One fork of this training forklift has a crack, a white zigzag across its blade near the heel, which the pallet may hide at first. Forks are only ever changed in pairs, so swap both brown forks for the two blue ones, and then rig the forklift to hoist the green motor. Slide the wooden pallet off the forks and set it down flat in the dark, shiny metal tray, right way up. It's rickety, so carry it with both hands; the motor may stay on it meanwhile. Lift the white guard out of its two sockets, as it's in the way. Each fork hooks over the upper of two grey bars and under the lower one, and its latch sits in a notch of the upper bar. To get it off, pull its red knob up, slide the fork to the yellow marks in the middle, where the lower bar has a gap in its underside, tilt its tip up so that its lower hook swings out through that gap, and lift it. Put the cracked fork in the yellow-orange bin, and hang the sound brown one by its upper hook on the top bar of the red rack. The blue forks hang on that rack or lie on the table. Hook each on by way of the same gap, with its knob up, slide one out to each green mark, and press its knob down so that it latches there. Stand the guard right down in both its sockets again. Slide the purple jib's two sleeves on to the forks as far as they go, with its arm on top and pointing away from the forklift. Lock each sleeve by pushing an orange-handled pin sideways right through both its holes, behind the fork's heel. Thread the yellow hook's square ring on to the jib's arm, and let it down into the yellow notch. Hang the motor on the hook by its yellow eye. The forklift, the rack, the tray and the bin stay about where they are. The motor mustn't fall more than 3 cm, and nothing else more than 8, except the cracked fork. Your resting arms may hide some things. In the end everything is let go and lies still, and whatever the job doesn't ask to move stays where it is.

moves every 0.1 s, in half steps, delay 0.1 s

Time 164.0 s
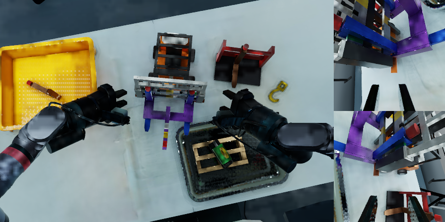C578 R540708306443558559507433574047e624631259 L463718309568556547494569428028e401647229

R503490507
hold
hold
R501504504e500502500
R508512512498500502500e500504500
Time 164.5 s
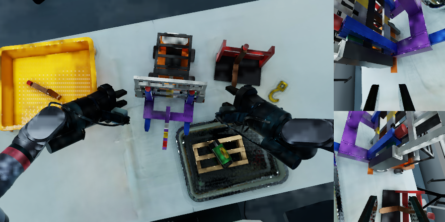C578 R541705308443558559507432573047e625628259 L463718310568556547494569428028e401647229

R517524526494502501500e498508500
R527536536489504502500e498512500
R539542545487508503500e496516499
R553548550483510503500e496518499
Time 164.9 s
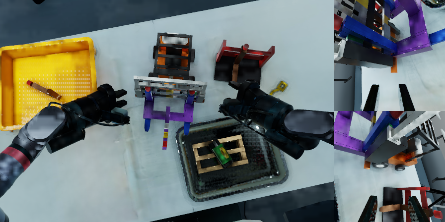C578 R545711314443560556510437577047e625630259 L463718310568556547494569428028e401647229

R564552555479512504500e496520499
R578552556476516505500e497522497
R592552550474518507500e497524497
R599550542470522506500e495524497
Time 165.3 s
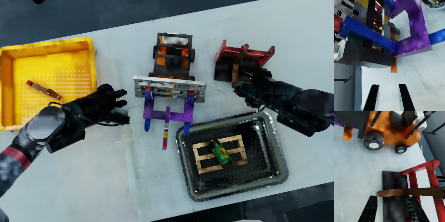C578 R560721325446567551520452585047e624634259 L463718310568556547494569428028e401647229

R607544533470526506500e495522495
R610540521470526506500e495524493
R609534509468528507500e495522493
R603528497470528508500e495520495
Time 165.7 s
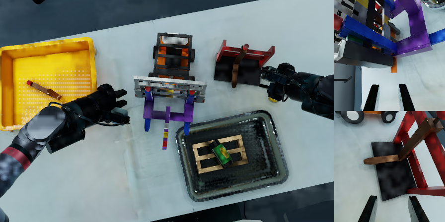C578 R582730331451575543539474589047e623638258 L463718310568556547494569428028e401647229

R594522489472526506500e497518495
R579518482474524507500e497518495
R565514483480522506500e497514495
R548510484485516505500e497512495
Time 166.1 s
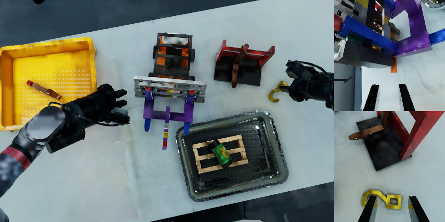C578 R602733328454581536557496582047e622641257 L463718310568556547494569428028e401647229

R527506487491508504500e498508498
R509504494e498504500
R501506496
R498504498
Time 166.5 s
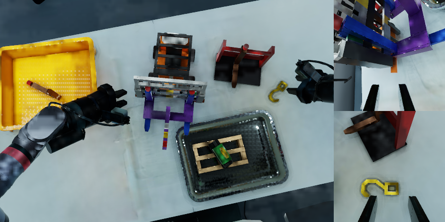C578 R606734327454582535560500580047e622642256 L463718310568556547494569428028e401647229

R498504498
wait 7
R500506502e495506503
R501524506e482524508
R498544510e466544515
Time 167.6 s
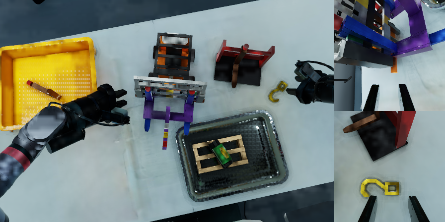C578 R606736327454582535560500580047e621644257 L463718310568556547494569428028e401647229

R490554508e457552518
R485548503e460544514
R487532501e474528507
R496512501e491510502
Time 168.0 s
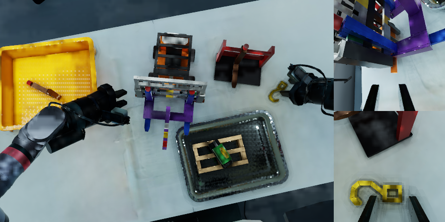C578 R604746328454582534560500580047e613653261 L463718310568556547494569428028e401647229

hold
hold
hold
hold
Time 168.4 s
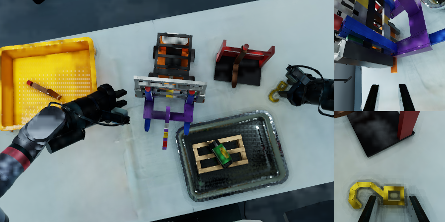C578 R604746328454582534560500580047e611655261 L463718310568556547494569428028e401647229

hold
R500502500
R500504500
R500504500
R498504500
R498506500
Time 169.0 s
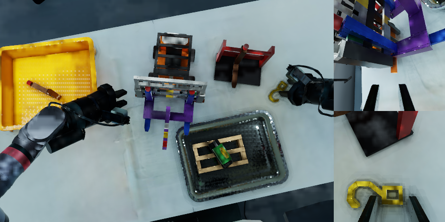C578 R604746328454582535560500580047e611655261 L463718310568556547494569428028e401647229

R500500500
hold
hold
hold
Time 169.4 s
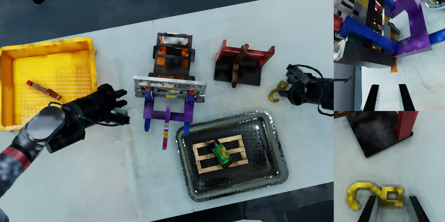C578 R604746328454582535560500580047e610655262 L463718310568556547494569428028e401647229

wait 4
R500502500
R500504500
R498506500
R498508500
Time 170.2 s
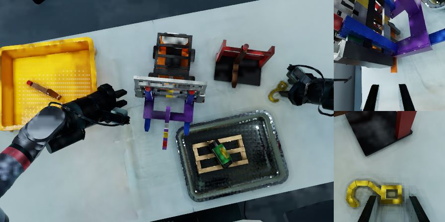C578 R604747328454582535560500580047e610655262 L463718310568556547494569428028e401647229

R500500500
hold
hold
hold
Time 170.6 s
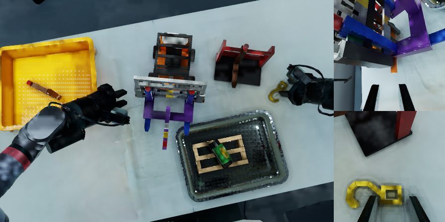C578 R604747328454582535560500580048e610655262 L463718310568556547494569428028e401647229

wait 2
R496500499
R497500497
R497500497500500500460
R500500500500500500460
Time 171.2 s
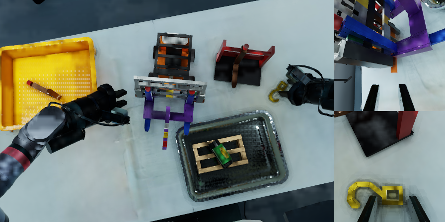C578 R604746328454582535560500580033e611655261 L463718310568556547494569428028e401647229

R500500500500500500467
R498500502500500500469
R498500502500500502469
R498500500500500500469
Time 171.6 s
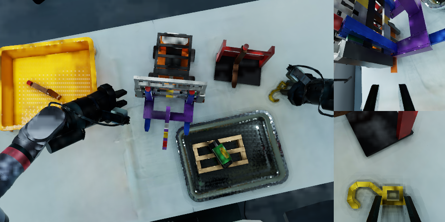C578 R604747328454582535560500580031e611655261 L463718310568556547494569428028e401647229

R496500501
hold
hold
hold
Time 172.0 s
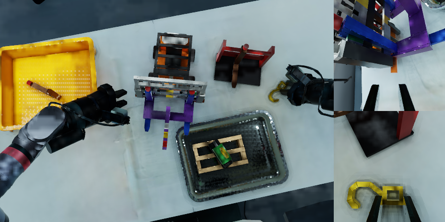C578 R604747328454582535560500580031e612654261 L463718310568556547494569428028e401647229

R500478500
R500458500
R500456500504498499490
R495466497
R476462487513496497490
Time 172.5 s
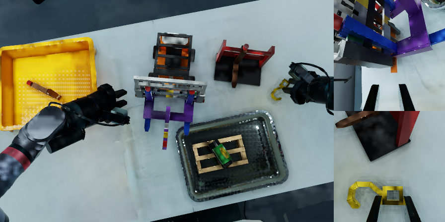C578 R603740328455582535560499580031e619647257 L463718310568556547494569428028e401647229

R463452482524492491490
R451448471529490490490
R447446470531490488490
R446446466531490488490
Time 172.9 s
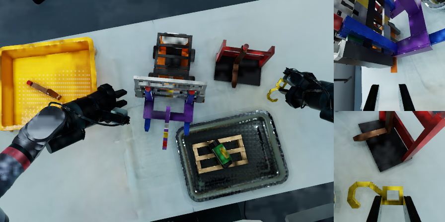C578 R595730324458577548555479581031e628636249 L463718310568556547494569428028e401647229

R447446468531490488490
R447446468531490490490
R445446470531490490490
R447446470531490488490
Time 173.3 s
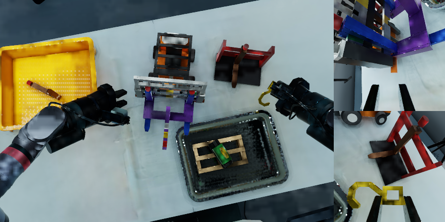C578 R583717317461566564545452576031e633629241 L463718310568556547494569428028e401647229

R445446470531490488490
R445446470531490488490
R445446472531490488490
R445446472531490488490
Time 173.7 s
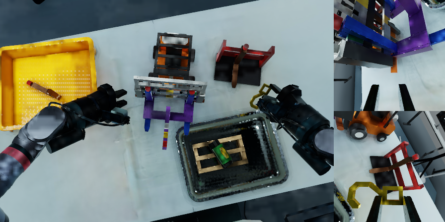C578 R573706312461554575535433566031e634628238 L463718310568556547494569428028e401647229

R443446469531492490490
R443446469531492490490
R443446469531490490490
R467470483517494496490
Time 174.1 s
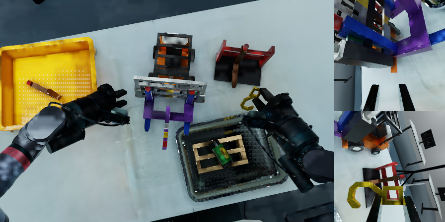C578 R561695306460538583523416550031e634631235 L463718310568556547494569428028e401647229

R491494496
hold
hold
R498504498e499510496
R493514484507500495490e495528485
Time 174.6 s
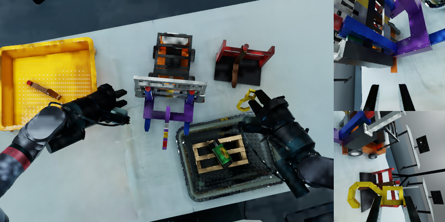C578 R558692305459535584521414546031e633634233 L463718310568556547494569428028e401647229

R479528465513498488490e489552475
R460536447515496485490e479572465
R437534431517494485490e468586458
R414526416521492486490e456594456
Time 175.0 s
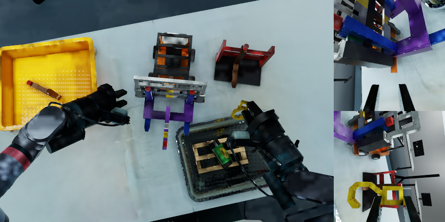C578 R552698296460530586511408537031e630645227 L463718310568556547494569428028e401647229

R391506405525488489490e444596455
R376484400526488491490e433592457
R376462402528488496490e428584462
R384446410527490500490e429570468
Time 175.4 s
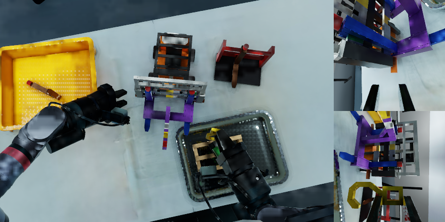C578 R530697276455516588499402518031e619662219 L463718310568556547494569428028e401647229

R402440422526492502490e434556474
R424442435517494508490e445542478
R500500500500500500490
R500500500500500500490
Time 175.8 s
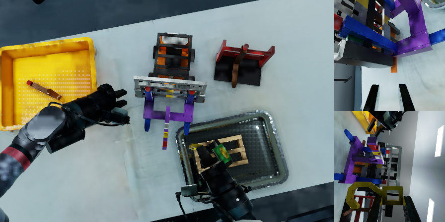C578 R520692269451505587490400500031e611670216 L463718310568556547494569428028e401647229

R491490492
hold
R503502503
hold
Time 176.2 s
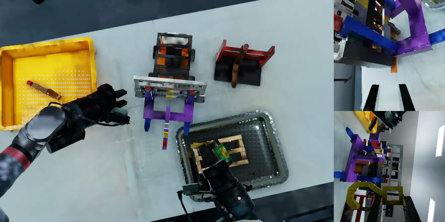C578 R520691268451504587491400500031e612669216 L463718310568556547494569428028e401647229

hold
R493498496502494502490e503500513
R471492484502478509490e507496542
R448488466505456513490e512490576
R443492451505442513490e515480603
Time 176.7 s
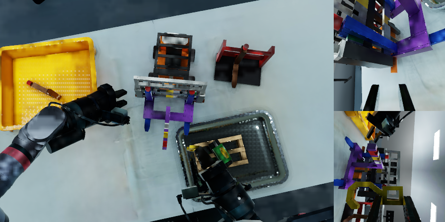C578 R516690266441501581496400498031e613668222 L463718310568556547494569428028e401647229

R457504444502436509490e514466616
R477514446500438502490e513454613
R497524458499446494490e510448598
R510524473498458491490e507452573
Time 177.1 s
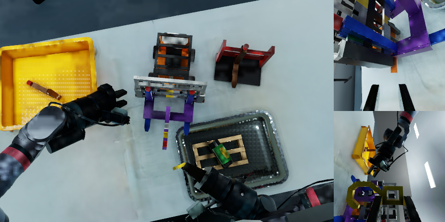C578 R508692254412497548503400499031e616662243 L463718310568556547494569428028e401647229

R511518488500476492490e505466544
R505508497501492496490e500486518
hold
hold
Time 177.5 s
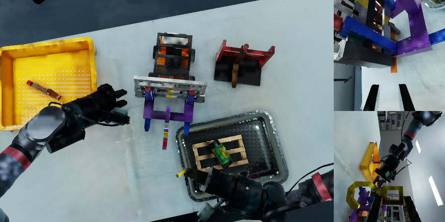C578 R510694251406501534499400500031e616656252 L463718310568556547494569428028e401647229

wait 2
L498494500498498498500
L498488498
L497474485492494490500
L494462472485490483500
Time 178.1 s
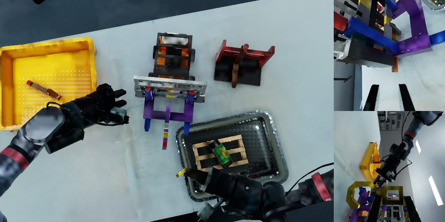C578 R510694251406501534499400500031e616656252 L463716309569555548497568426028e400646228

L492478480492494490500
L497496493
hold
hold
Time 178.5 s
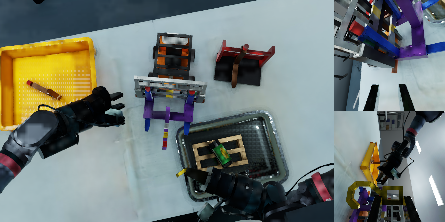C578 R510694251406501534499400500031e616656252 L461712306570553547503564423028e398644225

hold
L508502493498502498500e500502498
L522508474496500491500e499510487
L540514447494498482500e498520473
L554520419487496477500e497528456
L564520401482492472500e498532444
